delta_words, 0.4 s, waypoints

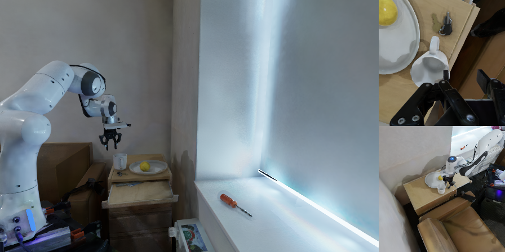R -503 345 1416, 3 100 4, -81 5 -59, 50. Camera 550, 0 13 99, 100 -2 0

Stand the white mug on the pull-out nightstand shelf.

R right 6 down 5 away 31 ccw 1 tipright 1 close 1
